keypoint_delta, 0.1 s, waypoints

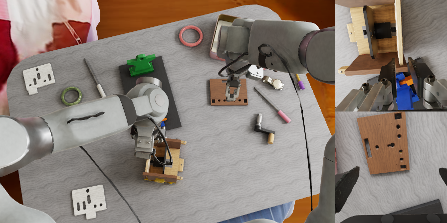R 189 1116 467, 0 100 0, -12 0 -99, 100. L -52 1106 287, -1 100 0, -99 -1 12, 17. Camera 1254, 0 95 33, 100 0 0

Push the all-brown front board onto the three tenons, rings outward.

R502510508500500495501500504 L500500500495500501504500500
